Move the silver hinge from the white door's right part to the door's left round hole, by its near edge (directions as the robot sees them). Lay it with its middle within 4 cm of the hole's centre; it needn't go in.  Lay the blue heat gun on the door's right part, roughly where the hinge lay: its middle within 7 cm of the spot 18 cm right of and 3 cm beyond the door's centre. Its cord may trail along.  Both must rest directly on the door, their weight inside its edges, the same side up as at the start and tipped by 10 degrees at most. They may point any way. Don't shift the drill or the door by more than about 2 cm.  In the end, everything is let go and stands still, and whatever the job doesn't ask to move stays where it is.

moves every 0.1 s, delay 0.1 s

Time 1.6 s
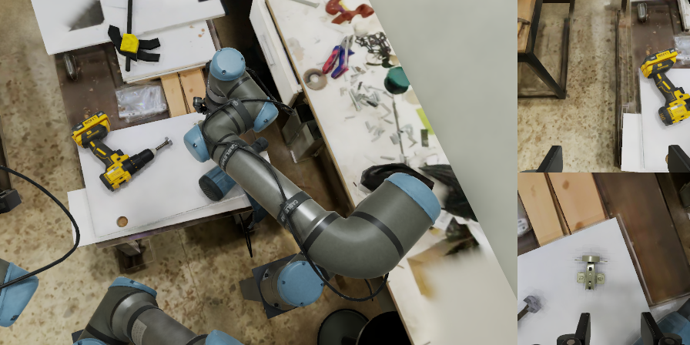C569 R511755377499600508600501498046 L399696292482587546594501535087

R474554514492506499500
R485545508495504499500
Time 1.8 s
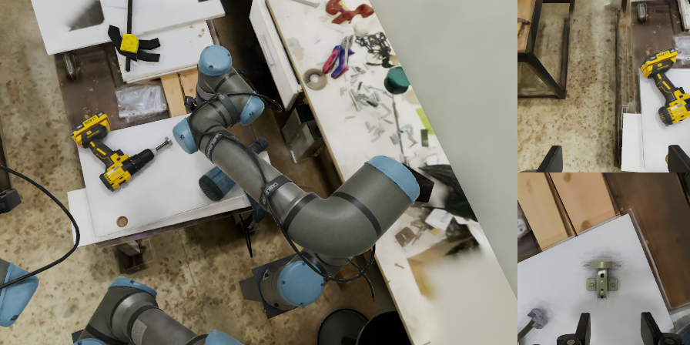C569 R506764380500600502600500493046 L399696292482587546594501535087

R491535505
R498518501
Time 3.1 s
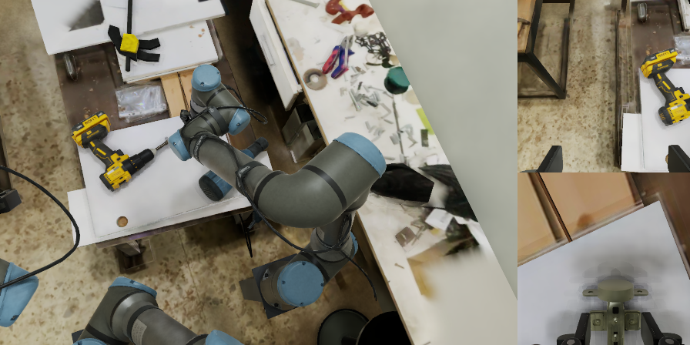C569 R503790381500600499600500493046 L399696292482587546594501535087

R500509500
R500504500
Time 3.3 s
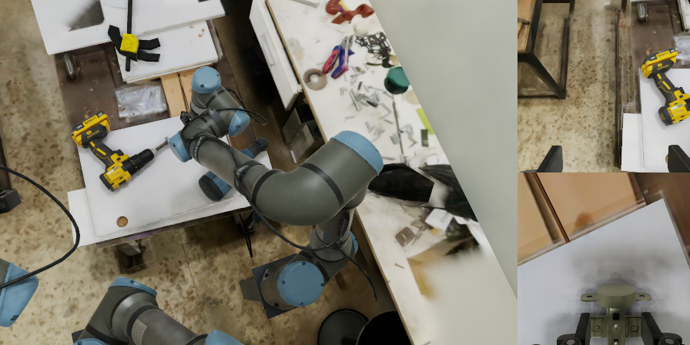C569 R503793381500600499600500493046 L399696292482587546594501535087

hold
hold
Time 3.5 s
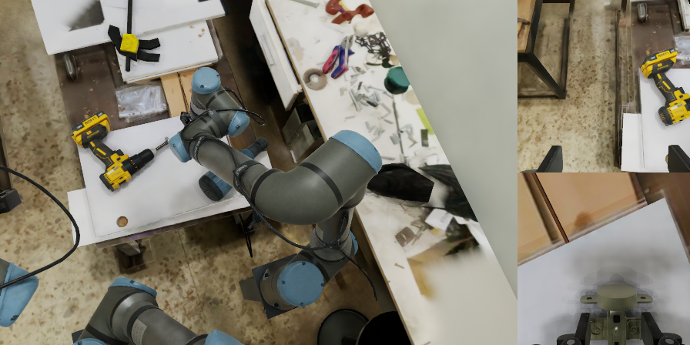C569 R503793381500600499600500493046 L399696292482587546594501535087

R500500500500500500460
R500500500500500500460
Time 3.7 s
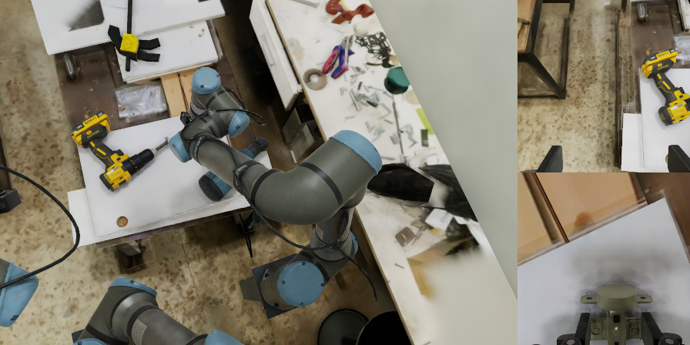C569 R503793381500600499600500493046 L399696292482587546594501535087

R500500500500500500460
R500500500500500500468
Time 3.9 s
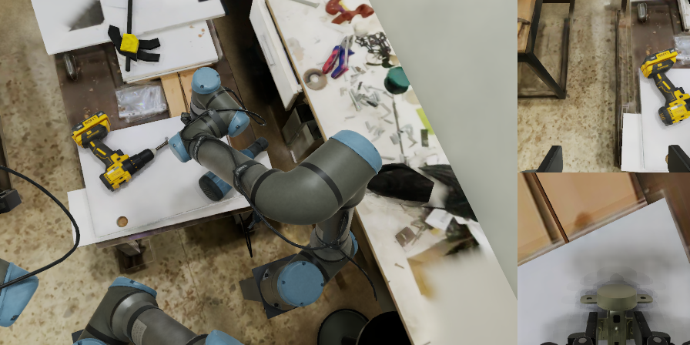C569 R503793381500600499600500493026 L399696292482587546594501535087

R500500500500500500482
R500500500500500500485
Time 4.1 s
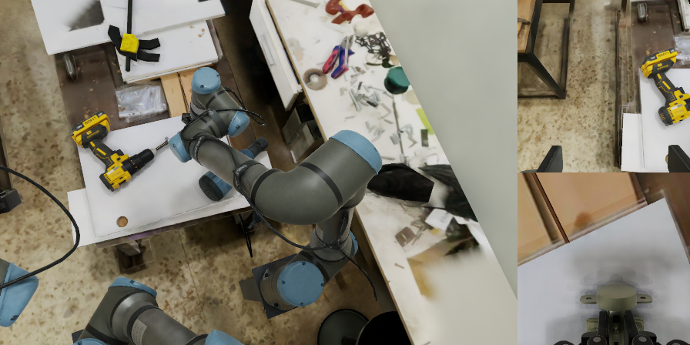C569 R503793381500600499600500493015 L399696292482587546594501535087

R500500500500500500485
R500487499500499500485
R500475499
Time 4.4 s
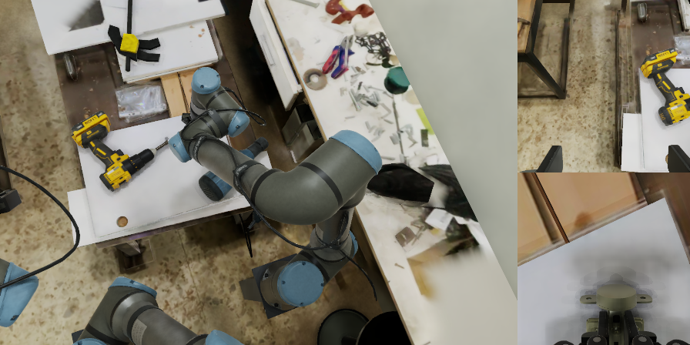C569 R503793381500600499600500493015 L399696292482587546594501535087

R493457491500496500490
R485449482500494500490
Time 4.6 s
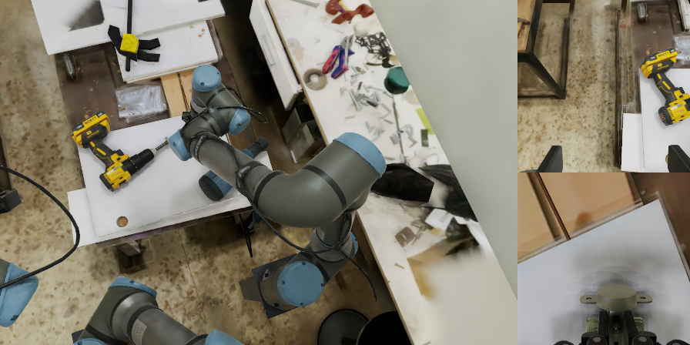C569 R503788381501600499600499494015 L399696292482587546594501535087

R472457464501493501490
R465472453501493501490
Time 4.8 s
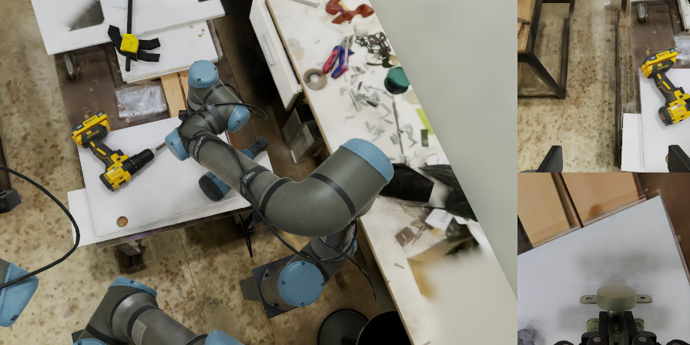C569 R500779377501600499600499498015 L399696292482587546594501535087

R459489443500494500490
R458494443500494500490
